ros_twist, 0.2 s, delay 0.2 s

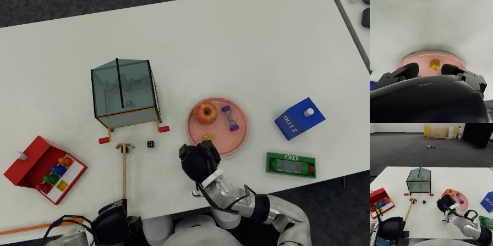R 293 -62 68, 39 -31 -86, 63 77 1, 37, tips -20 61 131, -21 104 125, -47 35 52. L 158 190 31, 16 -3 -99, -16 -99 0, 15, tips 20 75 129, 15 92 128, 49 36 55. Camera 181 6 755, 30 -5 -95, -18 -98 0

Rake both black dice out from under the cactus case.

right_twist: {linear: {x: 0.000, y: 0.000, z: 0.000}, angular: {x: 0.00, y: 0.00, z: 0.00}}
right_gripper: {position: 0.043}
right_thumb: {thumb_x: 0.000, thumb_y: 0.000, thumb_z: 0.000}
right_index: {index_x: 0.000, index_y: 0.000, index_z: 0.000}
right_middle: {middle_x: 0.000, middle_y: 0.000, middle_z: 0.000}
left_twist: {linear: {x: 0.002, y: -0.001, z: 0.006}, angular: {x: 0.00, y: 0.00, z: 0.00}}
left_gripper: {position: 0.000}
left_thumb: {thumb_x: 0.000, thumb_y: 0.000, thumb_z: 0.000}
left_index: {index_x: 0.000, index_y: 0.000, index_z: 0.000}
left_middle: {middle_x: 0.000, middle_y: 0.000, middle_z: 0.000}
